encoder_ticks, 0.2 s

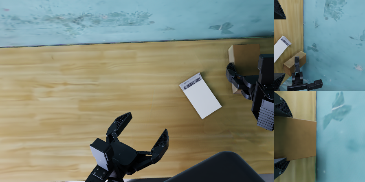R joints 42 -45 -5 -130 -66 19 -47, 332 -381 38, 67 -24 -71, -34 -94 0, 82. L joints 25 47 -26 -145 43 23 1, 270 -27 191, 52 -81 -28, -71 -59 38, 108. Camera 168 57 1073, 20 -8 -98, -37 -93 0
2529,1540,1996,569,1299,2266,1515,82,2327,2585,1748,399,2542,2305,2064,108

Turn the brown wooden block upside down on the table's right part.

2529,1548,1993,570,1303,2271,1517,60,2327,2585,1748,399,2542,2305,2064,108
